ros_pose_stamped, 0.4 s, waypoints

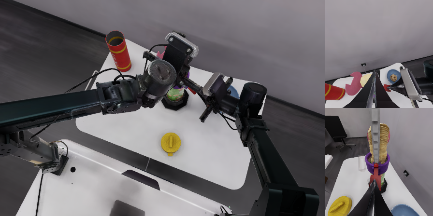R 379 -79 218, 27 90 -34, 96 -29 0, 0. L 391 -23 376, 90 -26 -35, -28 -96 -1, 0. Camera 75 -68 912, 28 10 -95, 34 -94 0
right_pose: {position: {x: 0.3793, y: -0.0792, z: 0.2183}, orientation: {x: -0.657, y: -0.488, z: -0.463, w: 0.341}}
right_gripper: {position: 0.0000}
left_pose: {position: {x: 0.3911, y: -0.0230, z: 0.3759}, orientation: {x: 0.814, y: -0.121, z: 0.563, w: 0.078}}
left_gripper: {position: 0.0000}

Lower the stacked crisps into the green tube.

right_pose: {position: {x: 0.3793, y: -0.0793, z: 0.2183}, orientation: {x: -0.656, y: -0.488, z: -0.463, w: 0.341}}
left_pose: {position: {x: 0.3914, y: -0.0241, z: 0.3419}, orientation: {x: 0.813, y: -0.123, z: 0.563, w: 0.080}}
